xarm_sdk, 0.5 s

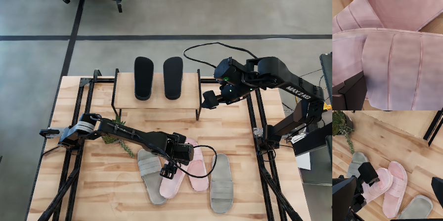R 57 -151 343, 5 45 -89, 42 -82 -39, 79. L -93 -35 94, -1 -33 -95, -93 34 -11, 60. Camera -303 15 1047, 43 0 -90, 0 -100 0
right.set_servo_cartesian([56.5, -151.3, 342.6, -156.2, -13.6, 21.3])
right.set_gripper_position(843)
left.set_servo_cartesian([-92.9, -34.6, 93.7, -173.2, -17.8, -112.3])
left.set_gripper_position(642)

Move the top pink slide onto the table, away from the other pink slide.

right.set_servo_cartesian([56.4, -151.2, 342.5, -156.2, -13.7, 21.4])
right.set_gripper_position(850)
left.set_servo_cartesian([-92.8, -32.7, 135.7, -173.2, -17.8, -112.3])
left.set_gripper_position(376)
